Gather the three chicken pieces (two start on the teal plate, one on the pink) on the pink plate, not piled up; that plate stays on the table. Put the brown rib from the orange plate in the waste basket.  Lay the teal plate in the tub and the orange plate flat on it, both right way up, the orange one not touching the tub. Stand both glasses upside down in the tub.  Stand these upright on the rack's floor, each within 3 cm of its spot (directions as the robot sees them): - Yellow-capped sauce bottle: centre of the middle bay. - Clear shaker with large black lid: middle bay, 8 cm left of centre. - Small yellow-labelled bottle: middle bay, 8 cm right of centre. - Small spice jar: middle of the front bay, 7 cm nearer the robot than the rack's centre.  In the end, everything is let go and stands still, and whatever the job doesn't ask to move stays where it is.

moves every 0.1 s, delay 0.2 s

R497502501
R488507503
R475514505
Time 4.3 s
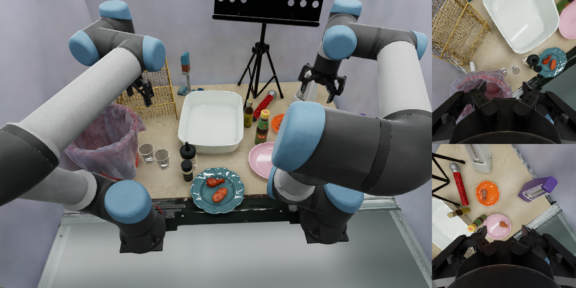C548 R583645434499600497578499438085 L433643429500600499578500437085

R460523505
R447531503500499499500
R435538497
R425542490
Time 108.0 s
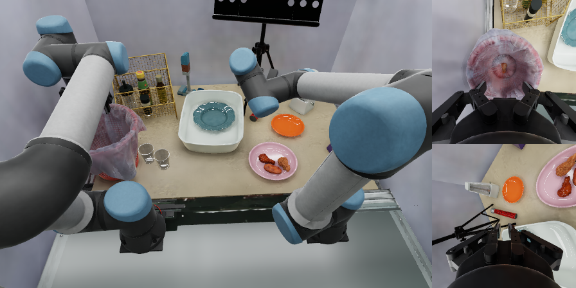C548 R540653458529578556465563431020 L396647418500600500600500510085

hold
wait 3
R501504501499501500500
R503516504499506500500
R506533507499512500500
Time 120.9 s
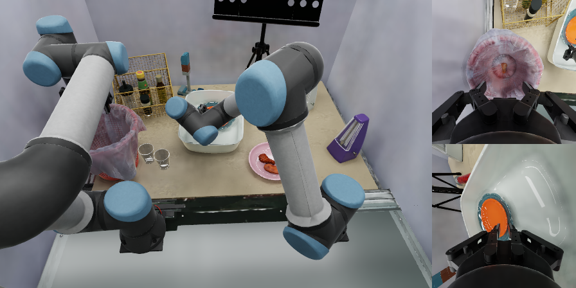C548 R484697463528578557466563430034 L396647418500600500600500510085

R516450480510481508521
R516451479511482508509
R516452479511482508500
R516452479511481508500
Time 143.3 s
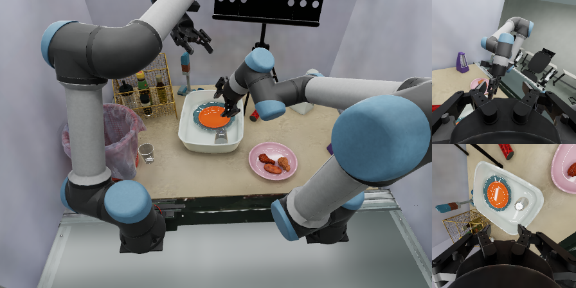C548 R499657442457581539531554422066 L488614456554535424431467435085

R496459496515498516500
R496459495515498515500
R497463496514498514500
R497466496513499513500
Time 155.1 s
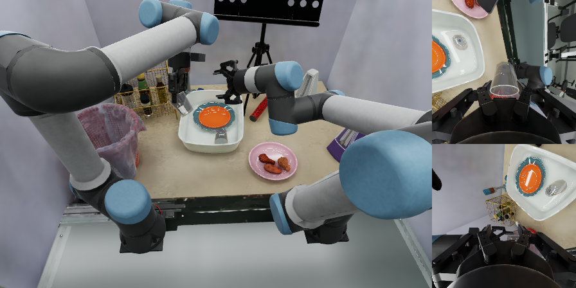C548 R497634440435550557513581443066 L466646430494583444476445420057

L514498499479506479490
L516497503480505477490
L516496506481502475490
L517496511482500474490
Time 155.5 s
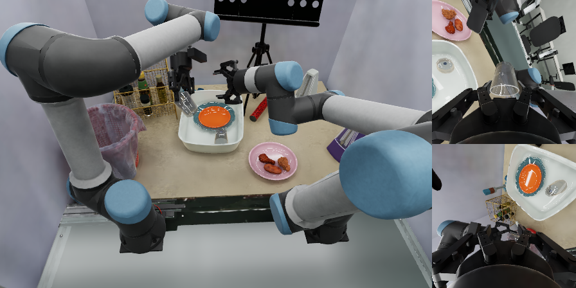C548 R497634440435550557513581443066 L471645429508564424453435440057

L516497515484497473490
L517497519487495474490
L515498522489493475490
L514500524491492477490
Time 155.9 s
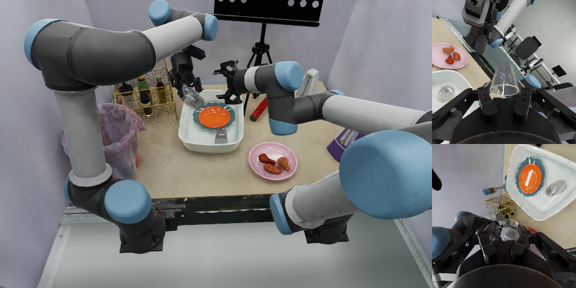C548 R497634440435550557513581443066 L477643434528541413433443452057

L512502525493491478490
L511503526495490480490
L509503525497490483490
L507504523498491486490
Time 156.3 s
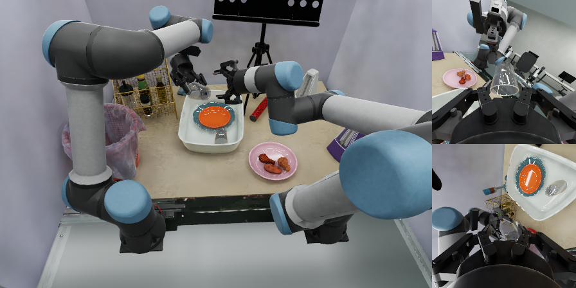C548 R497634440435550557513581443066 L482643442546522414425459449057

L505504519499492489490
L503504515499494492490
L502502509499496495490
L501501504
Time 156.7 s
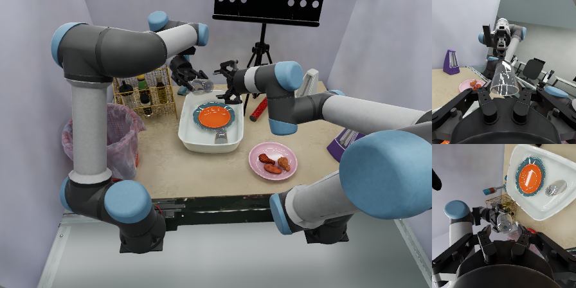C548 R497634440435550557513581443066 L484645449558512419425469442057

hold
hold
hold
hold
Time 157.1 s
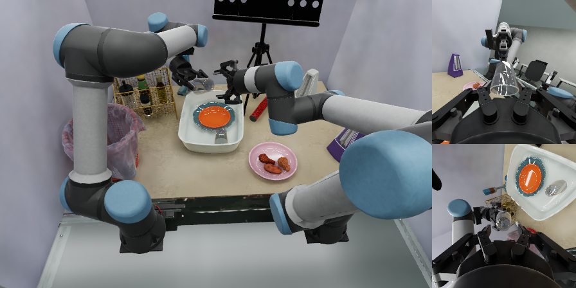C548 R497634440435550557513581443066 L485645450559510420425470441057

R492505508
R476516522
R469522527
R479515517
R493504505
hold
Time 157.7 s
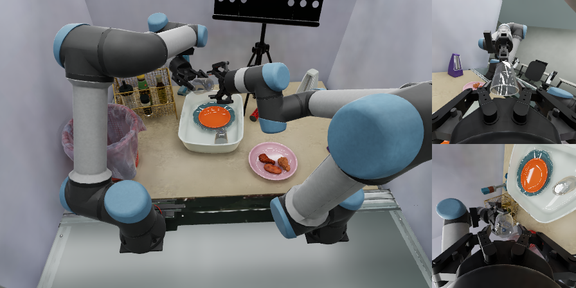C548 R489640447435550557513581443066 L485645450559510420425470441057

hold
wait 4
R500500500500500500460
R500500500500500500460
R500500500500500500460
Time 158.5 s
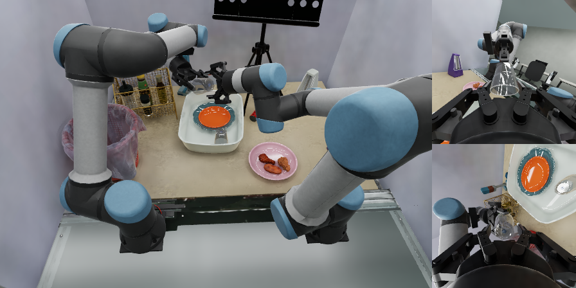C548 R489640447435550557513581443064 L484645450559510420425470441057

R500500500500500500460
R500501500500500500460
R500501500500500500460
hold
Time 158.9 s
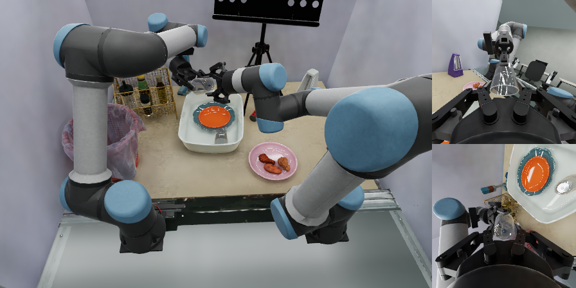C548 R489640447435550557513581443048 L484645451559510420425470441057

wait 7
L500500500500500500528
L500500500500500500528
L500500500500500500528
L500500500500500500522
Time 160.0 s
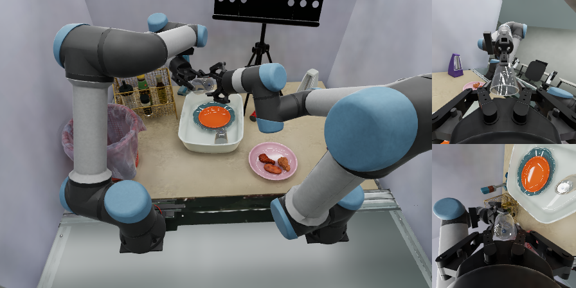C548 R488640447435550557513581443048 L484645451559510420425470441063

L500500500500500500509
hold
hold
hold
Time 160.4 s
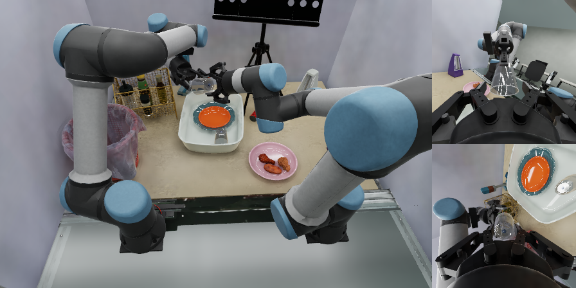C548 R489640447435550557513581443048 L484645451559510420425470441084

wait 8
L497499506
L488497520
L476495537
L467494545
L466496542
L475498528
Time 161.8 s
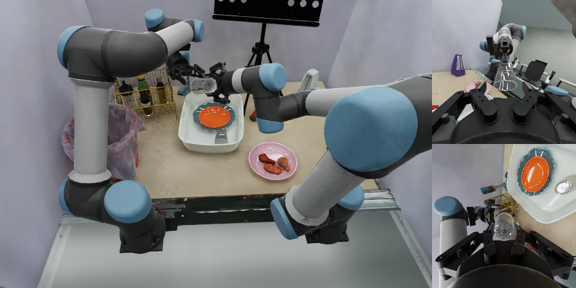C548 R489640447435550557513581443048 L477643461559510420425470441084

L487500513
L496500503
hold
hold
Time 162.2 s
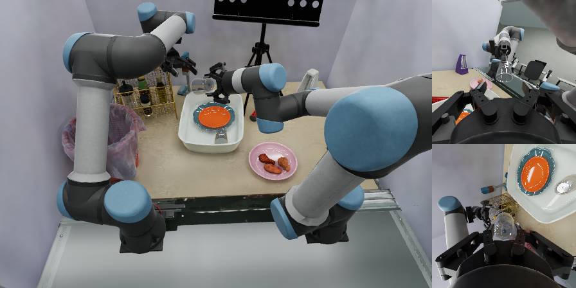C548 R489640447435550557513581443048 L471642469559510420425470441084

hold
R499502502499500499490
R497509505496500497490
R494519510492501494490
R490530514488501490490
R487538515485500486490
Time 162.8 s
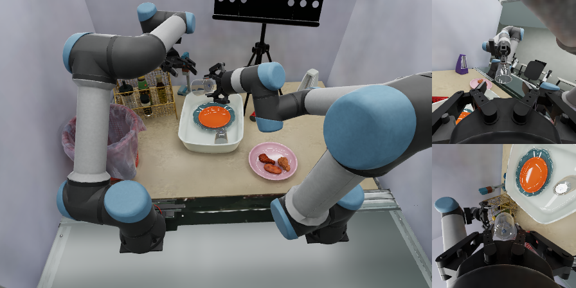C548 R488643449437555555515578439048 L471643469559510420425470441084

R486545513482499483490
R487550509481499481490
R488553505481499479490
R490553500481497477490
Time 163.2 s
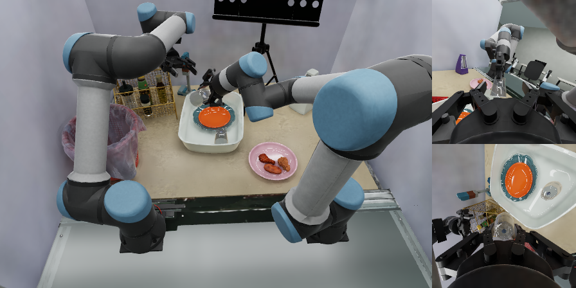C548 R483660453451577540529558424048 L471643469559510420425470441084

R492550495481496477490
R495546490482495477490
R497540488484495478490
R499533487487494480490
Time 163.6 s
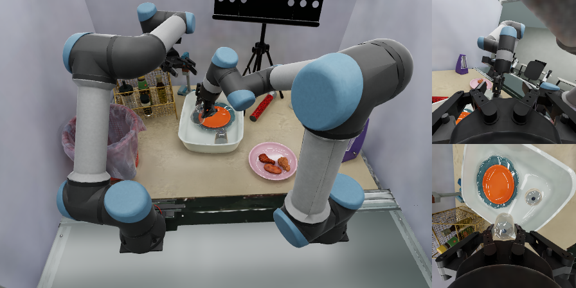C548 R481679452475595518545527415048 L471643469559510420425470441084

R500525488489494483490
R500517490492495487490
R500510494495497492490
R499504498498499497490
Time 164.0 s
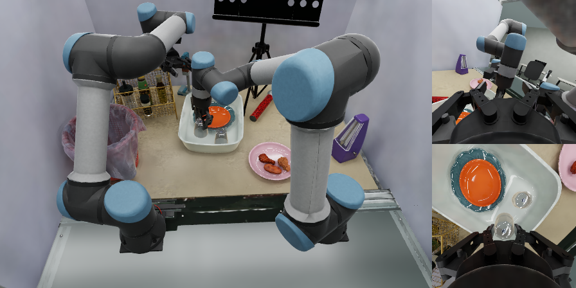C548 R481689447497600502554503416048 L471643469559510420425470441084

hold
R498499501
hold
hold
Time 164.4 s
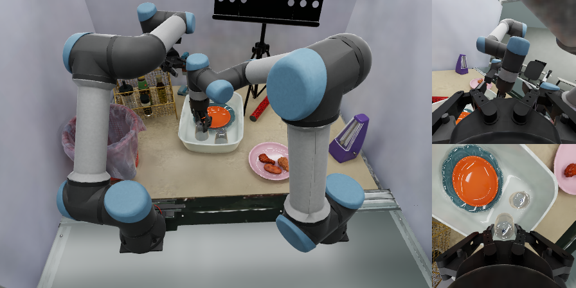C548 R481691447500600500555500416048 L471643469559510420425470441084

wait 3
R500505500
R500511500
R500516499
R500518499
R501517499
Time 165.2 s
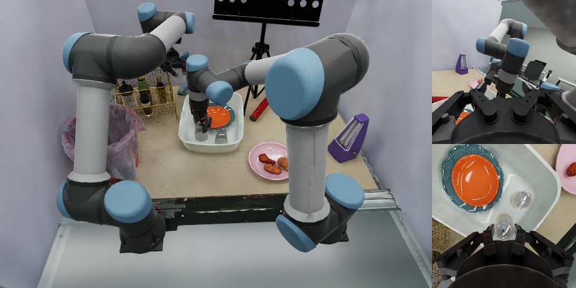C548 R481693447500600500555500417048 L471643469559510420425470441084

R501514499
R501511499
R501507499500500500518
R501504499500500500518
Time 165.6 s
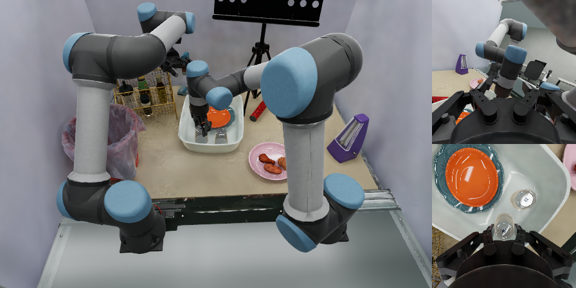C548 R481698447500600500555500417048 L471643469559510420425470441084

R501502499500500500518
R501501499500500500512
R501501499
hold
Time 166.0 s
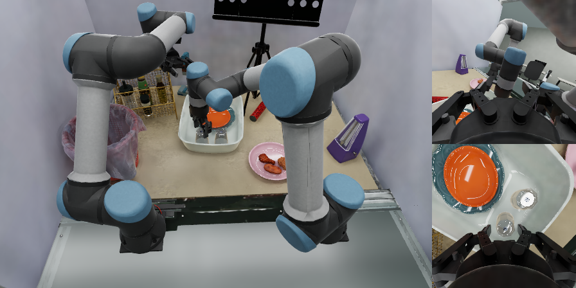C548 R481699447500600500555500417066 L471643469559510420425470441084

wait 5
R500486500
R500471500
R500459500500500500519
R500456501500500500519
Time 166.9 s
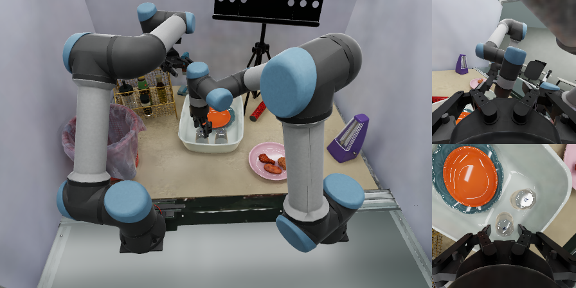C548 R481695446500600500555500417066 L471643469559510420425470441084

R499471501500500500518
R499486501500500500505
R499498501
R499498501
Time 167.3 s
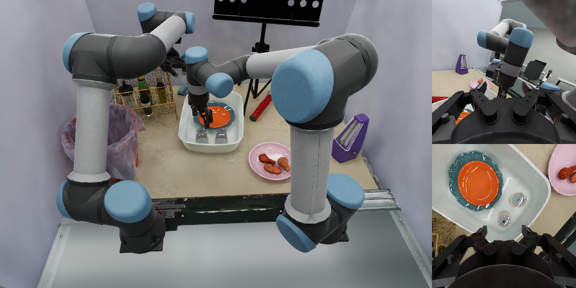C548 R481685446500600500555500417085 L471643469559510420425470441084

R499498501
R499498501
hold
hold
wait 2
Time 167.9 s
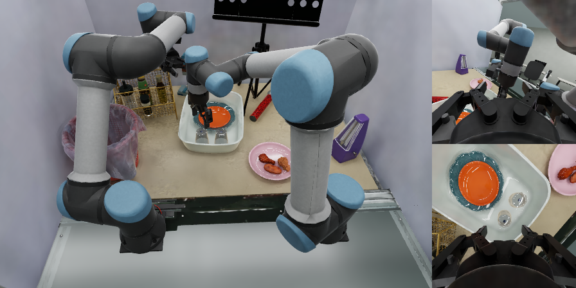C548 R481684447500600500555500417085 L471643469559510420425470441084

hold
hold
hold
hold
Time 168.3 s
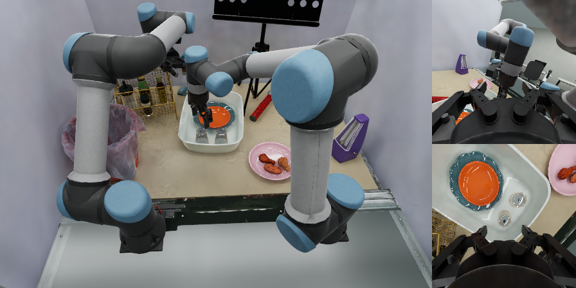C548 R481684447500600500555500417085 L471643469559510420425470441084

hold
hold
hold
hold
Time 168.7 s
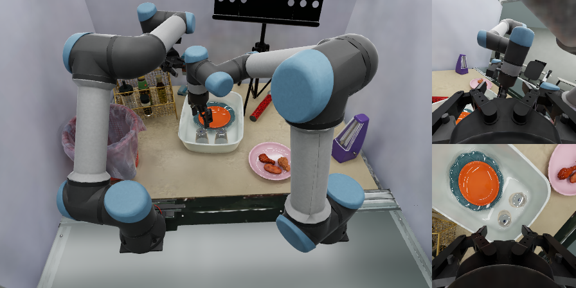C548 R481684447500600500555500417085 L471643469559510420425470441084

hold
hold
hold
hold
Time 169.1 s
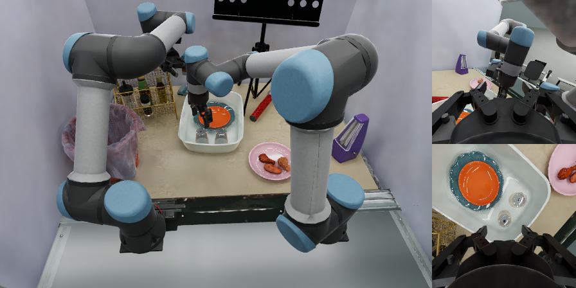C548 R481684447500600500555500417085 L471643469559510420425470441084

done
